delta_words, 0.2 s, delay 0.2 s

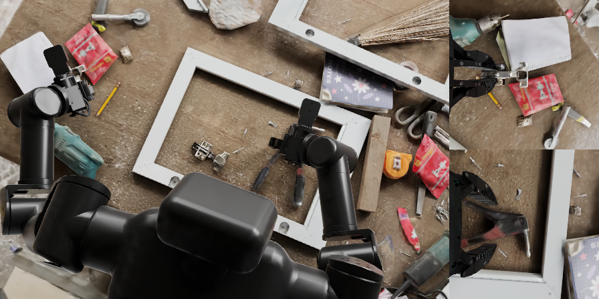R 196 1509 257, 5 99 13, 95 -1 -31, 87. L -404 1450 406, -12 95 27, 93 1 38, 17. Camera 1525, 0 99 17, 100 0 0

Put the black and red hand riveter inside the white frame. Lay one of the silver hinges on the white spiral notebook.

R left 3 up 2 away 2 tipaway 0 open 8 L left 74 down 14 away 42 tipaway 1 ccw 11 close 17
